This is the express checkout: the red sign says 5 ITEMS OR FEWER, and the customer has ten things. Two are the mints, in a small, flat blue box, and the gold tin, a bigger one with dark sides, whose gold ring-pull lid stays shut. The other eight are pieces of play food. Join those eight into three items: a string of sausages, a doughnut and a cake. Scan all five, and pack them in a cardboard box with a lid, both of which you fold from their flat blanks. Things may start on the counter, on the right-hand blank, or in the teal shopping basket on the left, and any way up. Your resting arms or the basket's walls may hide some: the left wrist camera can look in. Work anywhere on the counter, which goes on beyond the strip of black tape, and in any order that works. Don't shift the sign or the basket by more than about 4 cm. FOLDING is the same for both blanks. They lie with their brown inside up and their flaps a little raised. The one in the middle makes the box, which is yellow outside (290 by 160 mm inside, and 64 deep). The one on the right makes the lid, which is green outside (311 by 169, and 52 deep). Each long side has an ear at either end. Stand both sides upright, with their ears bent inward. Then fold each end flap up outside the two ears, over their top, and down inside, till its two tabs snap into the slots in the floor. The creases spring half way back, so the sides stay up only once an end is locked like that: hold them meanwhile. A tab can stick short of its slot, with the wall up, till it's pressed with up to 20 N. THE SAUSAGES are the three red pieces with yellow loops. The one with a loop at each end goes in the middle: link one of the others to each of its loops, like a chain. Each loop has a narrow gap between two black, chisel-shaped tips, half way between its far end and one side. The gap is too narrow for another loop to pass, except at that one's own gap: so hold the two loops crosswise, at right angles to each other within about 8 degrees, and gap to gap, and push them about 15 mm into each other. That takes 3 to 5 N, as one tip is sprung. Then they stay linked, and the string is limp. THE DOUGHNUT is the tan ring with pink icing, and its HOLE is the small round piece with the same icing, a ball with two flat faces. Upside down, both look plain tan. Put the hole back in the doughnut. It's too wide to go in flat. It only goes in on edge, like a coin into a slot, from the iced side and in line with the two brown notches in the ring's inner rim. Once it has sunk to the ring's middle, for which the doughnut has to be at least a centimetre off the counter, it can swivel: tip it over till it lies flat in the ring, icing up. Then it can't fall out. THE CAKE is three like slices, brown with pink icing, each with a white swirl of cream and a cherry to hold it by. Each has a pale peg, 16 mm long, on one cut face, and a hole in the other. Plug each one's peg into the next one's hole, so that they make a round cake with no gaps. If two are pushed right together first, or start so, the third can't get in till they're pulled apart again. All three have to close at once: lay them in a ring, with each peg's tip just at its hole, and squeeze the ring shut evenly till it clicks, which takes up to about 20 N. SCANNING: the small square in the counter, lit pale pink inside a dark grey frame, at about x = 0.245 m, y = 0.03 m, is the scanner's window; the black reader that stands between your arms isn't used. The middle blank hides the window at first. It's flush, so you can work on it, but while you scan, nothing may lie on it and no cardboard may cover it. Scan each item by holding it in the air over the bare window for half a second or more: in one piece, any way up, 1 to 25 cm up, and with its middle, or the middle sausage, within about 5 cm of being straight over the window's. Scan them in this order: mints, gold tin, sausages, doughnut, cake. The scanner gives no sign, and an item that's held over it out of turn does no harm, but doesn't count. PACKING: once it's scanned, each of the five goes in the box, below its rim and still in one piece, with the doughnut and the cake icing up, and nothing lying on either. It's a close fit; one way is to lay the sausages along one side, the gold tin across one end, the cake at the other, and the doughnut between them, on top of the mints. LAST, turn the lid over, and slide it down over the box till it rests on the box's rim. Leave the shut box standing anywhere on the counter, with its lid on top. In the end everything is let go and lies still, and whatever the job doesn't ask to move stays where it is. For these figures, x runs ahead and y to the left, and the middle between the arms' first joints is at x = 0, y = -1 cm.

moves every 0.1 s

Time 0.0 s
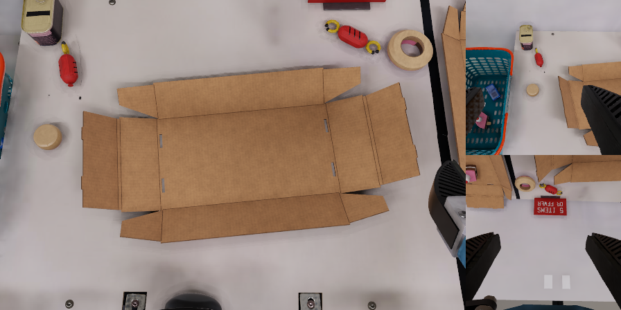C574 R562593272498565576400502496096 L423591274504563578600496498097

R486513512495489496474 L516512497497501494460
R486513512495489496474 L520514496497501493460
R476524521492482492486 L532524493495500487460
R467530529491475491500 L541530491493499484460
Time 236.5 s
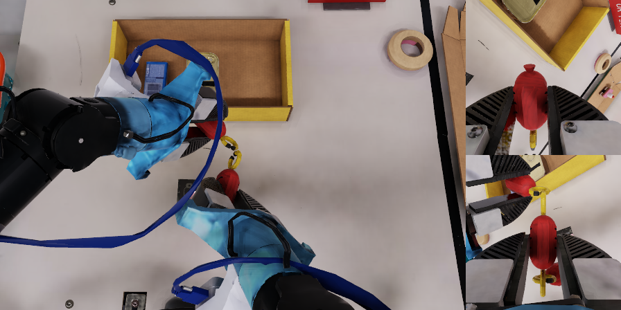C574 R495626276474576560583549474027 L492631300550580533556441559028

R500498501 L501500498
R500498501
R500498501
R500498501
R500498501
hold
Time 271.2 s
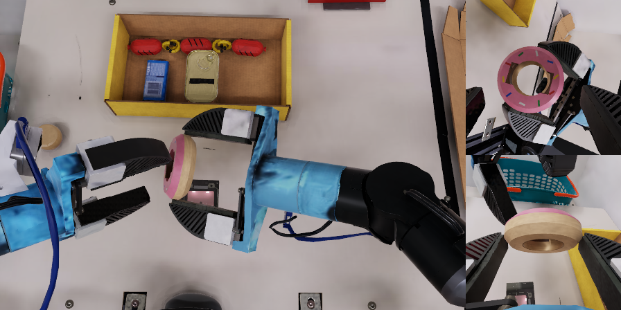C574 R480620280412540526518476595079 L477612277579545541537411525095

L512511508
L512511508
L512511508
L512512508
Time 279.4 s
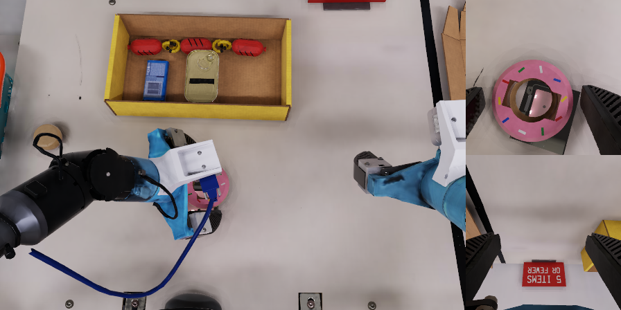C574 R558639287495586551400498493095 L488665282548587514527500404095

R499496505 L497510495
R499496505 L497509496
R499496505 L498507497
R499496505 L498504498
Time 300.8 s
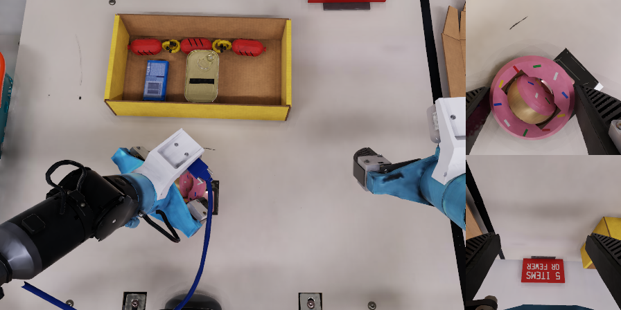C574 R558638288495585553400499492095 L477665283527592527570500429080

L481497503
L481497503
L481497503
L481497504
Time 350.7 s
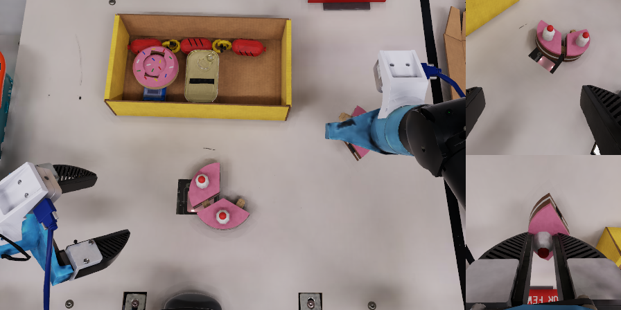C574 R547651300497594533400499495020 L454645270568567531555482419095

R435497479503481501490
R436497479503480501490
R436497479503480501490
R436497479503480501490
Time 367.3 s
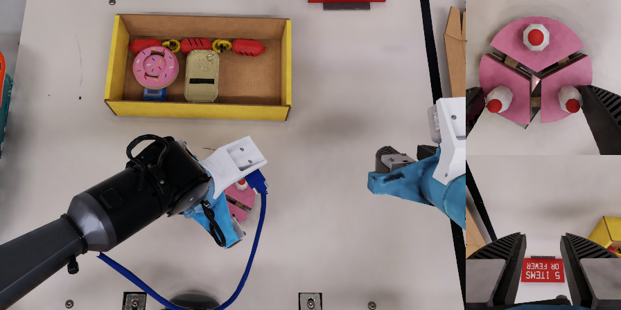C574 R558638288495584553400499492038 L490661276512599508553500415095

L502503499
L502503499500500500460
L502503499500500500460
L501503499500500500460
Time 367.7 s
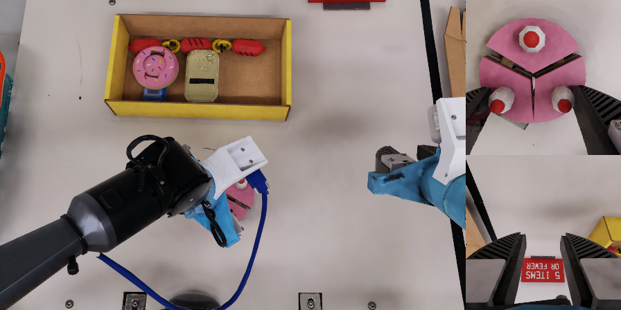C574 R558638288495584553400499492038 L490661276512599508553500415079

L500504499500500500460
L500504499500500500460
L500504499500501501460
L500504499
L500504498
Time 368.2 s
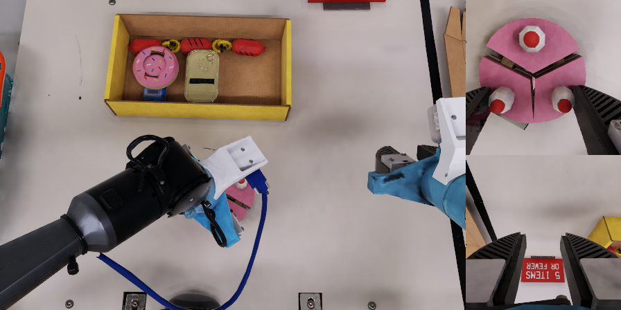C574 R558638288495584553400499492038 L490661276512599508553500415079

L500504498500500500518
L500504498500500500518
L500504499500500500514
L500504498
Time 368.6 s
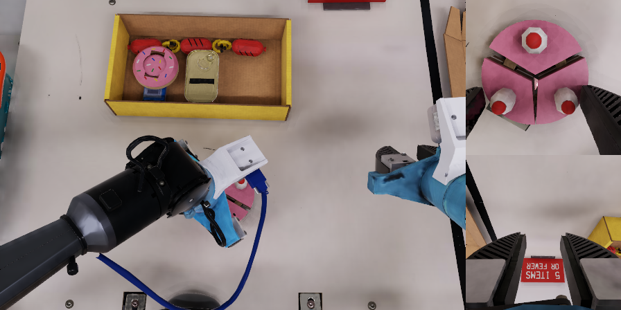C574 R558638288495584553400499492038 L490661276513599509553501415094

L500504497
L500503497
L500503497
L500487497
L500470497
L500471497
L500478497
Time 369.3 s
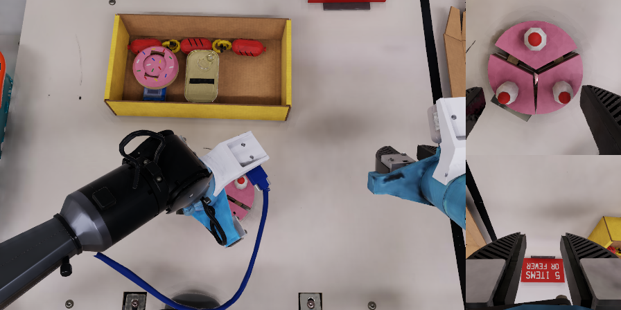C574 R558638288495584553400499492038 L490657276511599507553500415094

L501488498
L501492498
L501492498
L501492498
L501492498
L501492498
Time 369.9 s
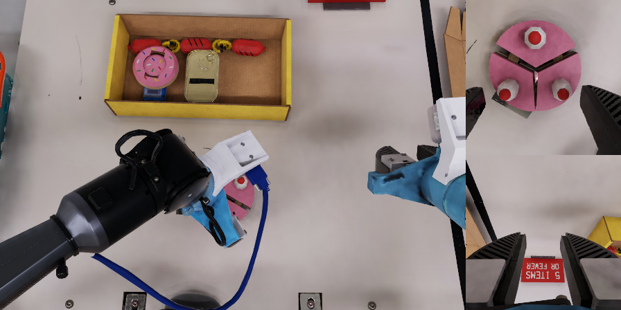C574 R558638288495584553400499492038 L490655276511599507553500416094

L501493499
L501496500
L501498500
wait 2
L502499503501488501500
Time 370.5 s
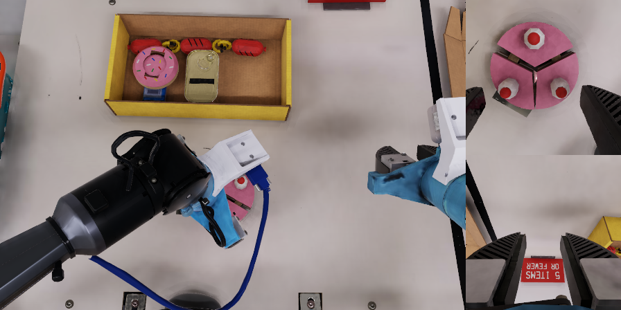C574 R558638288495584553400499492038 L490654276512599508555500416094

L504499506501476501500
L504499508502468501500
L503503509502464500500
L503505509503463500500
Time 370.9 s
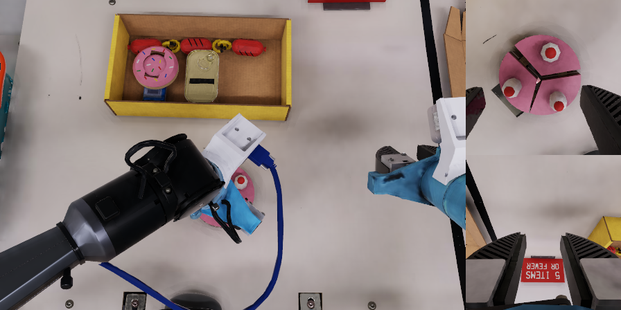C574 R558638288495584553400499492038 L493652278509598515580502439095

L503505509503463499500
L503505510504463498500
L503504509504464498500
L503505509505464497500
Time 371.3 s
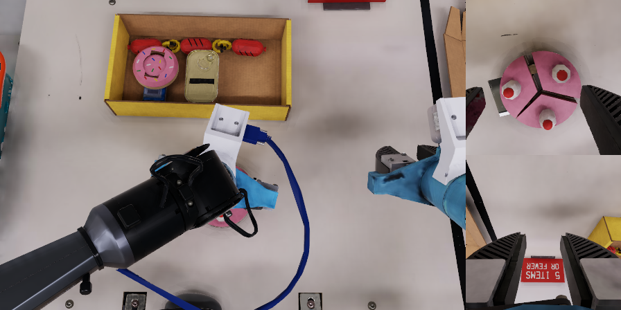C574 R558638288495584553400499492038 L494652282504597523597502477095

L503505509505464496500
L501505507504476497500
L500505504502487499500
L500513502500496501500
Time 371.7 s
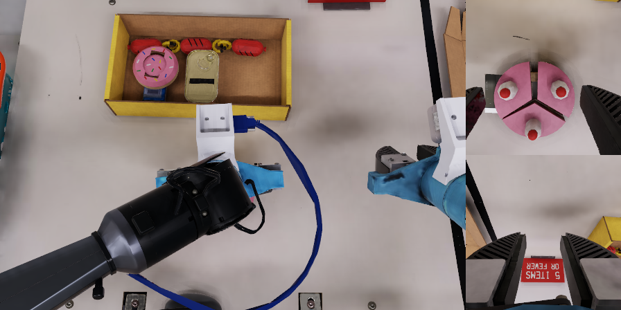C574 R558638288495584553400499492038 L495652284501596528600498503095

L500522501
L500529501
L500534501
L499526501
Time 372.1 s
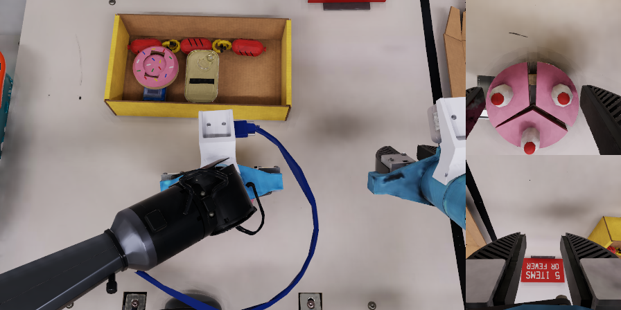C574 R558638288495584553400499492038 L495659284500596528600499504095

L499517501
L499510501
L499508500
L498508500500501502460
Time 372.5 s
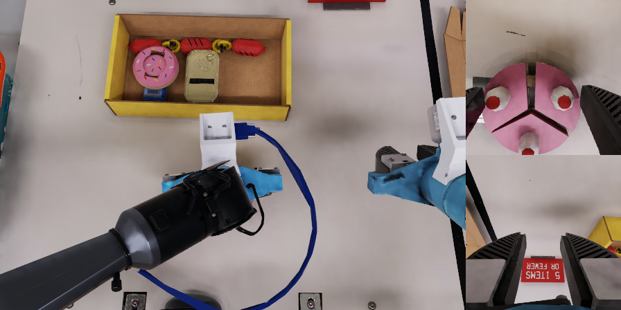C574 R558638288495584553400499492038 L495660284500596528600499504088

L498508500500501502460
L499508500500501501460
L499509499499500501460
L499509499499500501460
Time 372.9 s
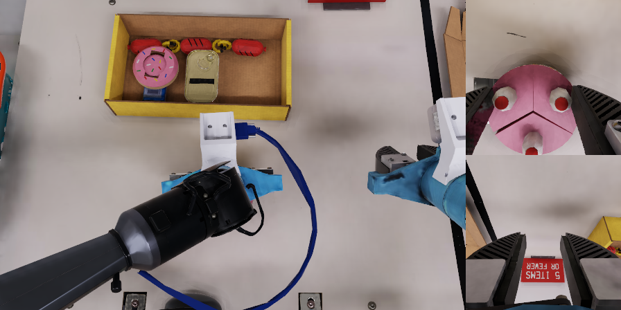C574 R558638288495584553400499492038 L495660285500596529600499504075

L499509499499500501460
L498509499
L498509499
L499508499499500501521
L499508500499500501521
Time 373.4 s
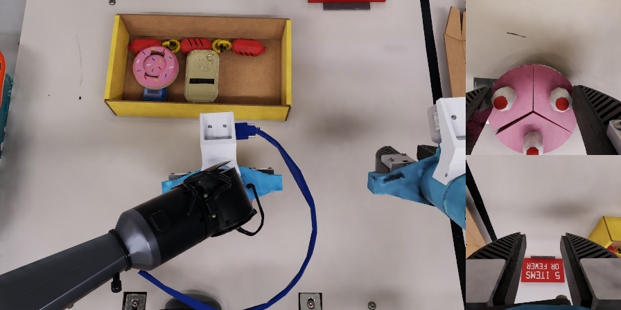C574 R558638288495584553400499492038 L495660285500596528600499504085

L499508500499500501518
L498507499
L498506499
L498506500
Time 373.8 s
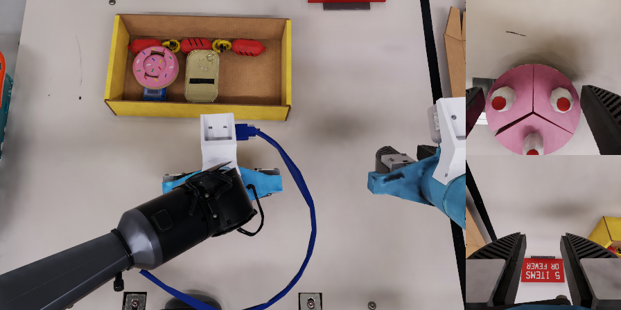C574 R558638288495584553400499492038 L495661284500596528600499504095

L499505500
L499488500
L498470500
L498473500
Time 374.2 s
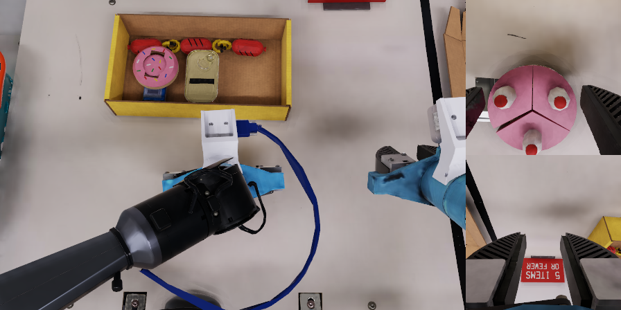C574 R558638288495584553400499492038 L496658285499596528600499504095

L498482499
L498493498
L499497499
L499498499
L500498499
L500497499
L500497499
L500497499
L500497499
L500497499
L500497499
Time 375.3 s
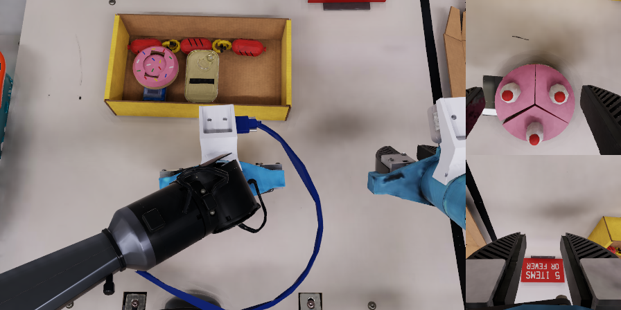C574 R558638288495584553400499492038 L495654285499596528600500504095

L500498500
L500498500
hold
hold
L499499498498512502500
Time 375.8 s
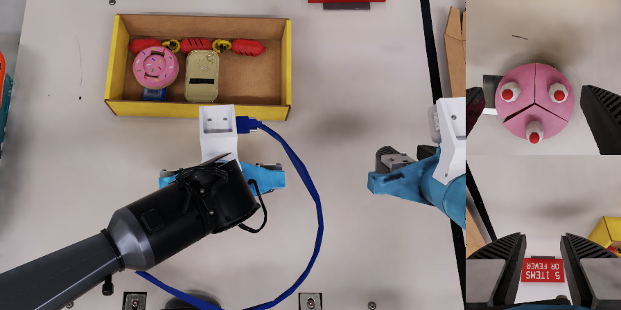C574 R558638288495584553400499492038 L495654284499596528600500502095

L498499495496524504500
L497500493495533505500
L495502493494536505500
L493504492494537505500
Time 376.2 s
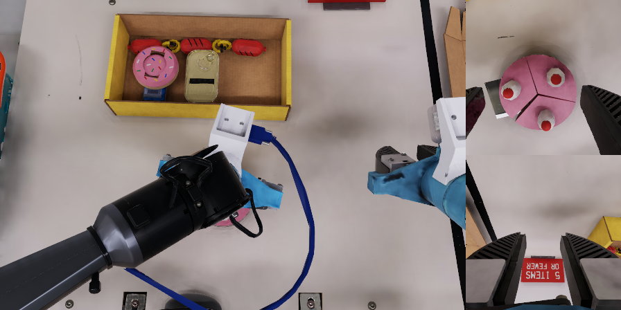C574 R558638288495584553400499492038 L495653281504598521594503467095

L493505491494537505500
L493504490495537503500
L493504490496537502500
L494504491497537501500
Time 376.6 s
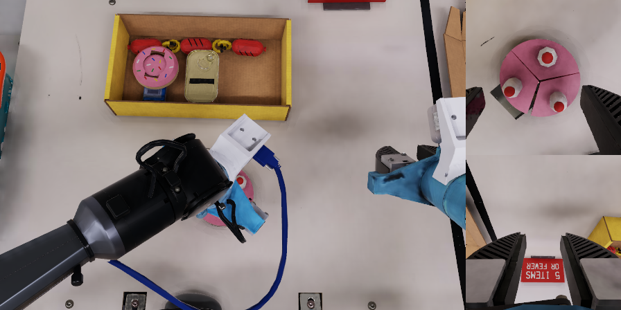C574 R558638288495584553400499492038 L493653278508599513572503431095

L495504492497537500500
L497504495498525500500
L499503498499513499500
L499511499500503499500
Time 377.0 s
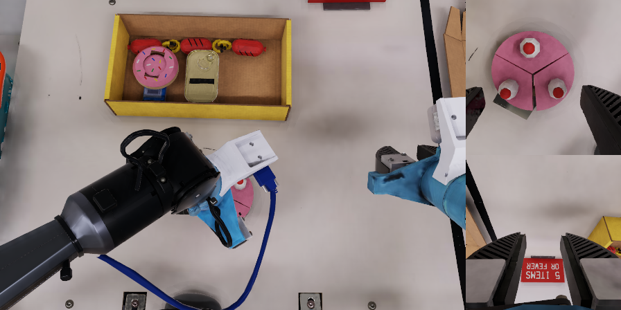C574 R558638288495584553400499492038 L492654276512599508550501414095

L499520500
L499526501
L500529502
L500523502
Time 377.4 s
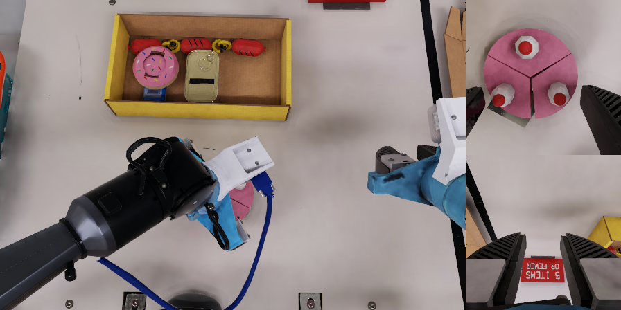C574 R558638288495584553400499492038 L492659275513599509550501414095

L500516502
L499510501
L499508501
L498509501499499501460
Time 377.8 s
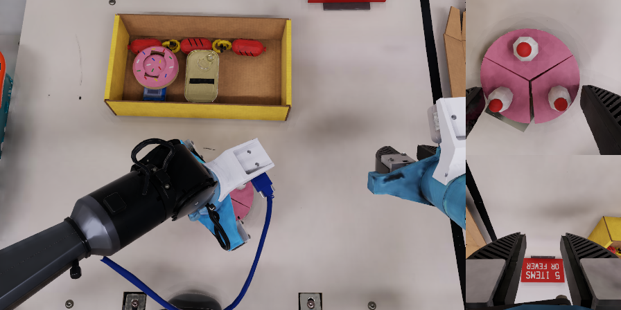C574 R558638288495584553400499492038 L492660276513599509550501414088

L498509501499499501460
L498509501499499501460
L499509501499499501460
L499509500499499501460
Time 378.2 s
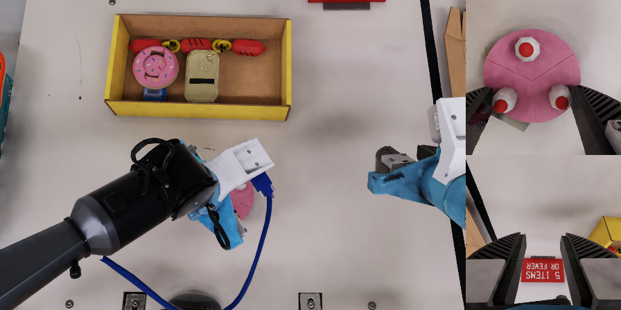C574 R558638288495584553400499492038 L492660276513599509550501414076

L499508500499499501460
L499508500
L499508501
L499508501499500501521
L499508500499500501521
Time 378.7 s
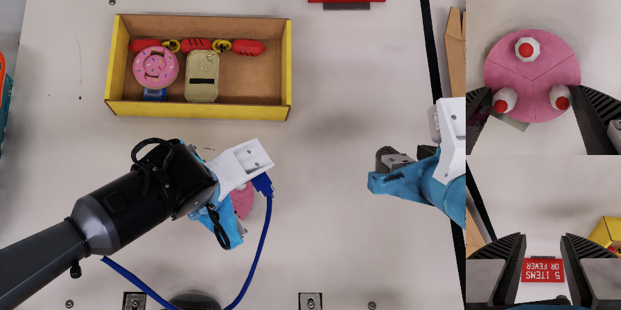C574 R558638288495584553400499492038 L492661276513599508550501414085

L499508500499499501517
L499506501
L499505501
L499505501
L499505501
L499488500
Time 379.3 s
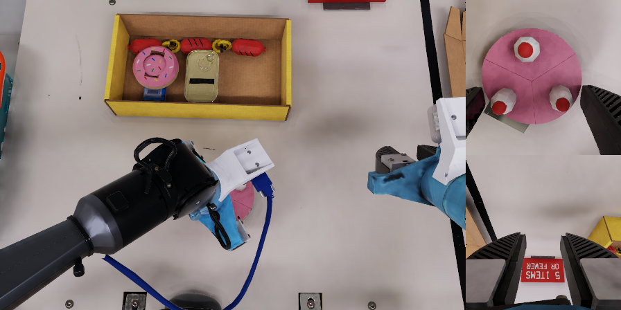C574 R558638288495584553400499492038 L492661276512599508550501414095

L498471500
L498473500
L499481501
L499491501
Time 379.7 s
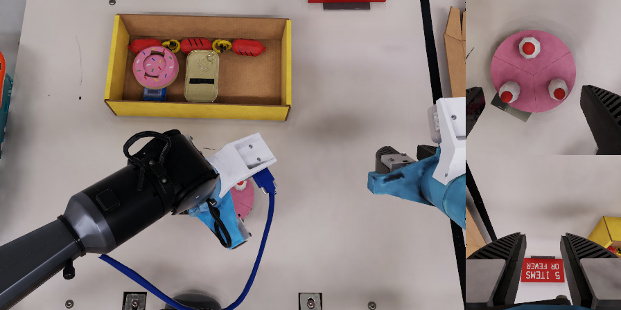C574 R558638288495584553400499492038 L492655276512599507550501414095

L499495501
L499495501
L499495501
L499495501
L499496501
L499495501
L499496501
L500496501
L500496501
L500496501
L500496501
L505486505504499494500
L511476508508498488500
